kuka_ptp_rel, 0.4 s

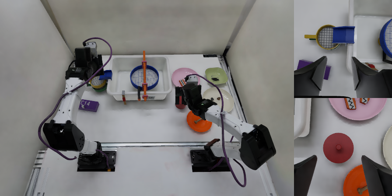R joints 31 68 40 -12 25 15, 311 -191 138, 82 -1 -57, 4 -100 7, 83. L joints -2 81 82 -38 -4 -4, 397 297 277, 80 2 -59, 5 -100 3, 46. Camera -201 36 959, 52 0 -85, -1 -100 0

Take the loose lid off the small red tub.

R: PTP_REL {A1 -0.84, A2 1.03, A3 1.15, A4 -0.97, A5 -1.14, A6 1.17}
R: GRIP(83.9)
L: PTP_REL {A1 -0.07, A2 0.07, A3 0.20, A4 -0.19, A5 -0.07, A6 -0.02}
L: GRIP(46.0)
